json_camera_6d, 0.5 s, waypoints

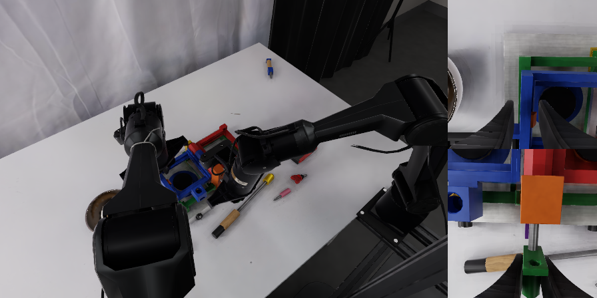R 24 109 697, -14 47 87, 78 -49 38, 16. L -158 56 700, -8 50 87, 77 -52 37, 23. Camera 697, 0 -61 -79
{"right": {"position": [0.024, 0.109, 0.697], "rotation": [-0.605, -0.737, 0.301, 0.784, -0.487, 0.385], "gripper": 0.016}, "left": {"position": [-0.158, 0.056, 0.700], "rotation": [-0.632, -0.695, 0.343, 0.771, -0.521, 0.366], "gripper": 0.023}}

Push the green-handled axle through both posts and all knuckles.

{"right": {"position": [0.016, 0.101, 0.704], "rotation": [-0.601, -0.736, 0.311, 0.790, -0.486, 0.374], "gripper": 0.001}, "left": {"position": [-0.158, 0.056, 0.700], "rotation": [-0.632, -0.695, 0.343, 0.771, -0.521, 0.366], "gripper": 0.022}}
